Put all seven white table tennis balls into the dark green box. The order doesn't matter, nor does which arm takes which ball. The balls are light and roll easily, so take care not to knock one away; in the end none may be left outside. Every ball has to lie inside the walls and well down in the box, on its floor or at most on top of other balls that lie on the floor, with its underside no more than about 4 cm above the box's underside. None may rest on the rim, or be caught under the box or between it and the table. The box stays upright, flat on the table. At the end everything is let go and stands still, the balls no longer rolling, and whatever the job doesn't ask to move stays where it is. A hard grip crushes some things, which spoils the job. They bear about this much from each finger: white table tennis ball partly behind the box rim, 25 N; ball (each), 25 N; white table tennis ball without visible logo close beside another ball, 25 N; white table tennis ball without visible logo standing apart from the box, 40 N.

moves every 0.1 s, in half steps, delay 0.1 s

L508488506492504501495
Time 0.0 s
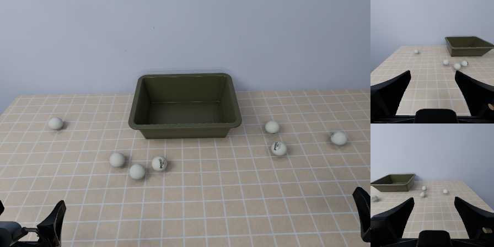C546 R580587296501518598600497500100 L432593294498534594600503501100

L516476509484508501495
L529460524473516500492
L543454537466520499492
L549460551463522500492
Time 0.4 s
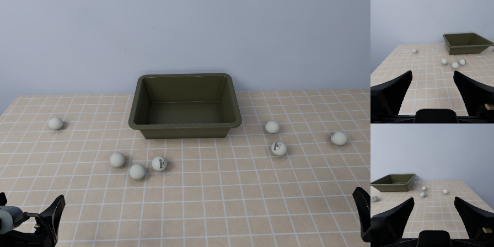C546 R580587296501518598600497500100 L435588297503546589600505494089

L551466558463522503492
L553480562465520504492
L555490563466518502492
L555502563468516503492
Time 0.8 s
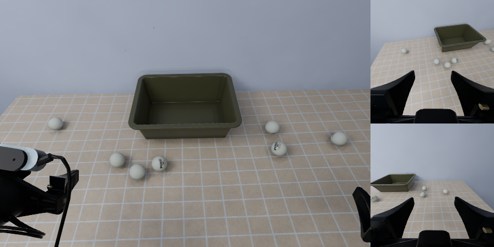C546 R580587296501518598600497500100 L443583307512562577598504481078

L555508563469516505492
L559518561471516506492
L559524559472516504493
L561530555474514505500
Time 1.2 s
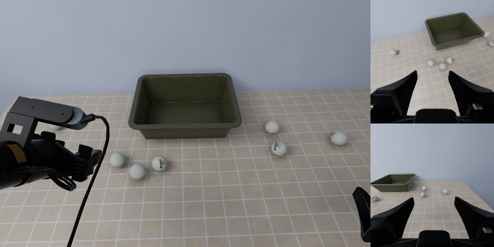C546 R580587296501518598600497500100 L452584318516574565596504472067

L561534553475514507500
L561544548475514507500
L558544546476512505500
L556550542478512506500
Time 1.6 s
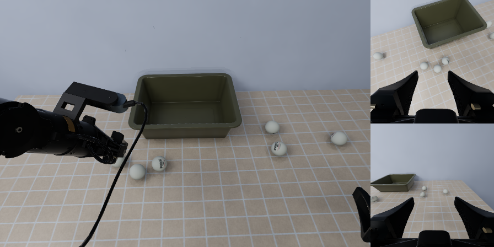C546 R580587296501518598600497500100 L461591326517583552593503464066

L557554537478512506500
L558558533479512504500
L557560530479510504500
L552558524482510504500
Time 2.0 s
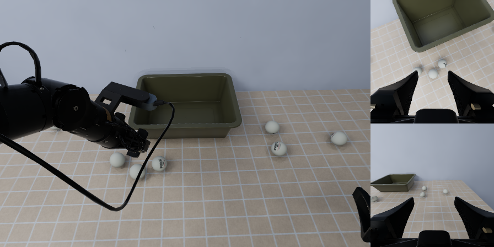C546 R580587296501518598600497500100 L470600333517589542591502458066

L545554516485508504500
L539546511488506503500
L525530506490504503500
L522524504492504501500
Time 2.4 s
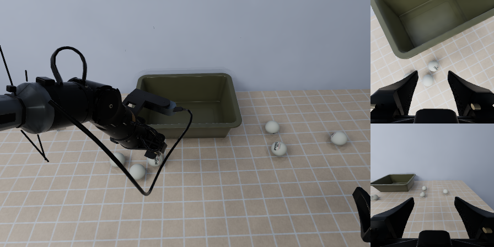C546 R580587296501518598600497500100 L476608336516592535589502454066

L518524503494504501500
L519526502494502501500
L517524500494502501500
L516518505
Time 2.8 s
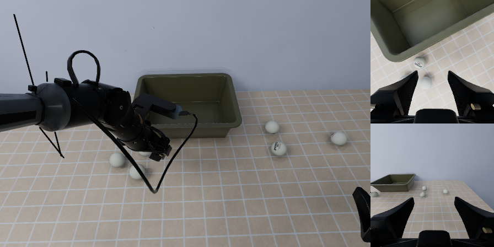C546 R580587296501518598600497500100 L477612336515593532588502453066

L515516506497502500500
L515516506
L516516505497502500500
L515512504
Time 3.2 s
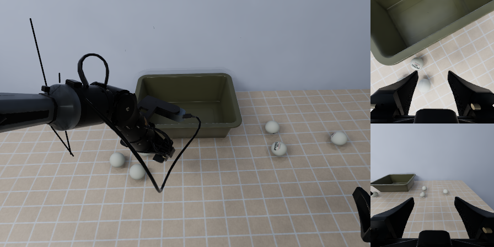C546 R580587296501518598600497500100 L479614336515594530588502452066

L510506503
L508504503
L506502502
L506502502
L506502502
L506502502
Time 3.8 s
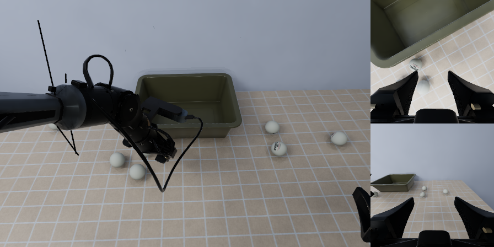C546 R580587296501518598600497500100 L479615337515594530588502452066

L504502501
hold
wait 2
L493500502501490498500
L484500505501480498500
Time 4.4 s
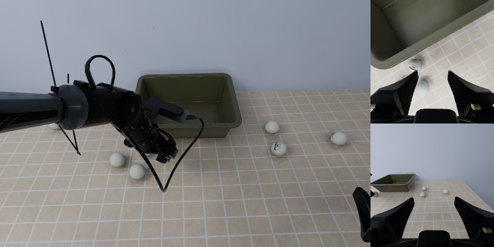C546 R580587296501518598600497500100 L480615337515594530588501453066

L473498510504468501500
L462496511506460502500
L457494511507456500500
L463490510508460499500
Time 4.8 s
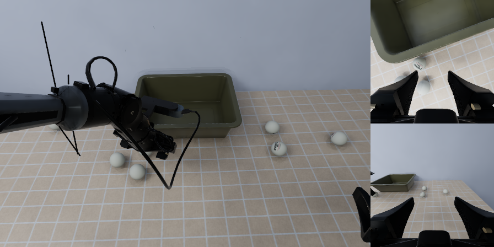C546 R580587296501518598600497500100 L476615339509594534596502472066

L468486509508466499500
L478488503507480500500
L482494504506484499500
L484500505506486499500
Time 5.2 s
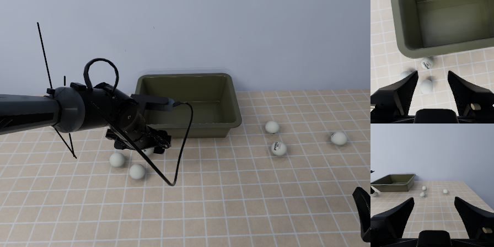C546 R580587296501518598600497500100 L472614340504592538599502487066

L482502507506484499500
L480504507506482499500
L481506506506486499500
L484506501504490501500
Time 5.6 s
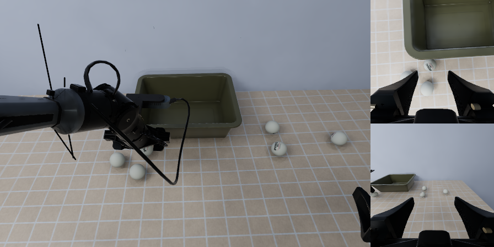C546 R580587296501518598600497500100 L471614342501591541600500496066

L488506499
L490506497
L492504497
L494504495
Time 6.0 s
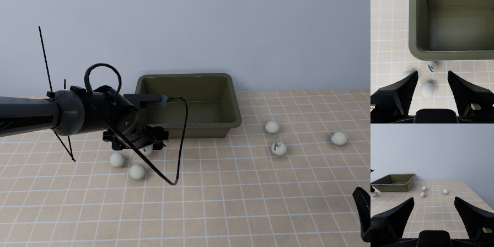C546 R580587296501518598600497500100 L470614342500591543600500499066

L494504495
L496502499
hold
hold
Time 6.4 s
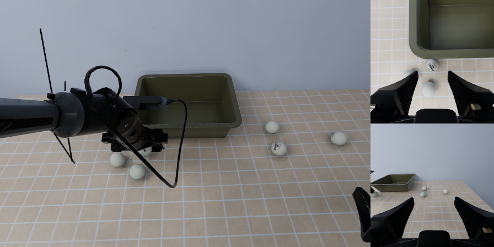C546 R580587296501518598600497500100 L470615342500591542600501498066

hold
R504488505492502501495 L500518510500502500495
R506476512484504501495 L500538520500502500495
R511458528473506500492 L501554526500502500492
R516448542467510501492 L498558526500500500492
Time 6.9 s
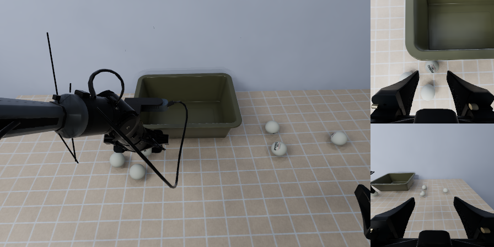C546 R581584297502526597600497499094 L470620344500591542600501497059

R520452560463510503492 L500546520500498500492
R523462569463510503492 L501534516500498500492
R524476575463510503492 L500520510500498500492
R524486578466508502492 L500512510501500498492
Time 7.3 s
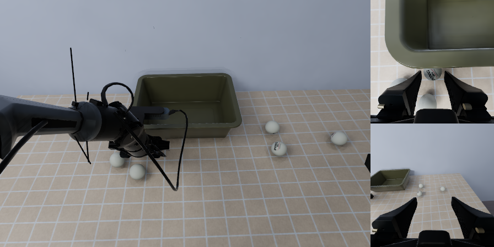C546 R584577307507545589600498493082 L470627345500591541600502497047

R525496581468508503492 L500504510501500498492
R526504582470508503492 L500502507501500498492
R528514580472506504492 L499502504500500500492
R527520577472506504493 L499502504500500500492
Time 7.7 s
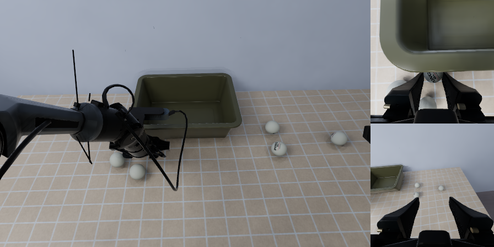C546 R588577320510560579599498490071 L470627346500591542600501497039

R528528576475506504495 L501496496500500500495
R528532573475506504500 L501490488500500500495
R530540570476506502500 L500468473502498501506
R530542567478506503500 L499446457
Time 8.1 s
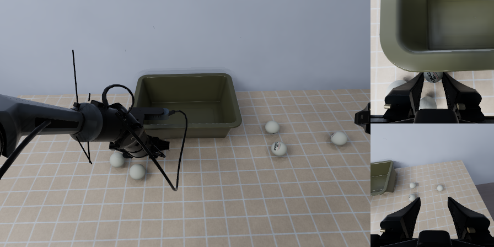C546 R592583332510572568599499487067 L470626345500591542600501498038

R529544559480506503500 L497424460
R526542552480506503500 L497414468499498504500
R522536541486504502500 L495422474
R523536537486504502500 L507420490
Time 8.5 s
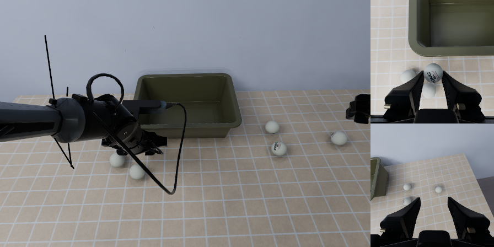C546 R596590341510579560599499484067 L469614340498590543600502499038

R523538537486504502500 L516416505500504500500
R519532532489504502500 L518426509
R519534529489504502500 L530438520500510497500
R521538528489504502500 L543448529498514499500
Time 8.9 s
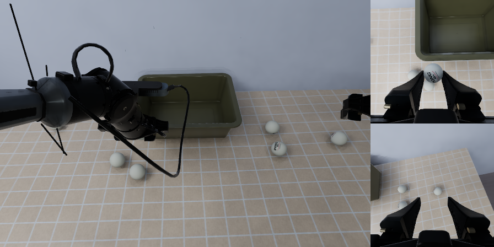C546 R598596346510583555599499483067 L471603343499590544600502497038

R521540528489504502500 L556458542498518499500
R521540526489502502500 L558474546497520500500
R516534522490502500500 L563488547496522499500
R516530519492502501500 L563496547497522500500
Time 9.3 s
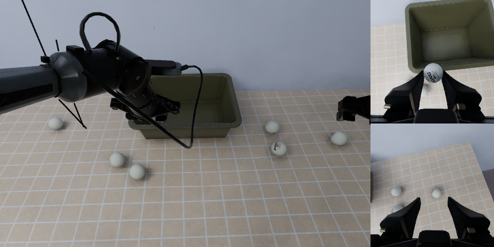C546 R601603350510586550598499481067 L480597352505589545599501487038

R512528517492502501500 L564502548498524499500
R514526515492502501500 L564506548498524499500
R510524513494502501500 L565512546500524500500
R512522511494502501500 L565516546500524500500
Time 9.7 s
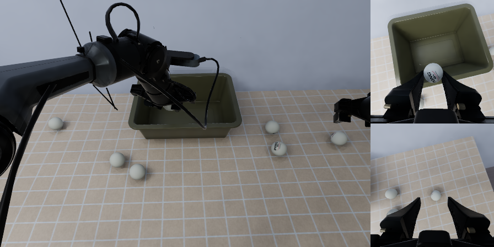C546 R602608353510588546598499481067 L490598362511589545597501475038

R510518510 L567520544501524498500
R512516511497502500500 L565524543501524498500
R510516510497502500500 L565530540501522498500
R510516510497502500500 L564534538501522498500
